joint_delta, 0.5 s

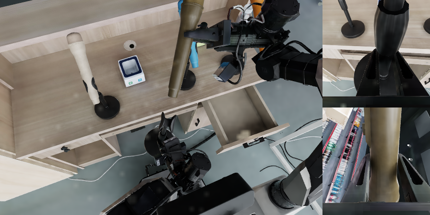R joints 8 102 -69 -49 66 -118, 410 -139 507, 29 95 8, -56 10 82, 35. L joints -70 140 -60 -48 72 -27, 294 -29 192, 95 8 -29, 7 -100 -6, 16. Camera 126 37 879, 36 -14 -92, -37 -93 0

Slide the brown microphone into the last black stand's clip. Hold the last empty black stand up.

R517486539491481485465 L501494499492504503484
